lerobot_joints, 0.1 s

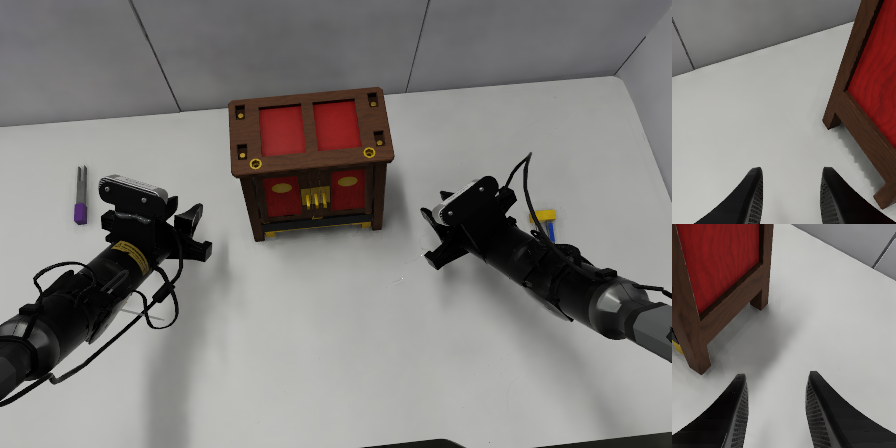R joints 12 109 -47 -36 -22 13, 433 -170 97, 70 39 -59, 56 -82 12, 30. L joints -9 107 -51 33 -21 -22, 455 188 113, 74 -32 -59, -40 -91 -1, 29. Camera 156 6 760, 37 -4 -93, -9 -100 1
{"right_j1.pos": 12.1, "right_j2.pos": 109.4, "right_j3.pos": -47.2, "right_j4.pos": -36.5, "right_j5.pos": -21.8, "right_j6.pos": 12.5, "right_grip.pos": 31, "left_j1.pos": -9.4, "left_j2.pos": 107.4, "left_j3.pos": -50.6, "left_j4.pos": 32.9, "left_j5.pos": -20.6, "left_j6.pos": -22.2, "left_grip.pos": 30}

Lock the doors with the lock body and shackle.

{"right_j1.pos": 11.4, "right_j2.pos": 110.6, "right_j3.pos": -50.8, "right_j4.pos": -32.0, "right_j5.pos": -11.1, "right_j6.pos": 11.1, "right_grip.pos": 33, "left_j1.pos": -8.4, "left_j2.pos": 109.6, "left_j3.pos": -55.1, "left_j4.pos": 30.6, "left_j5.pos": -10.4, "left_j6.pos": -23.1, "left_grip.pos": 31}
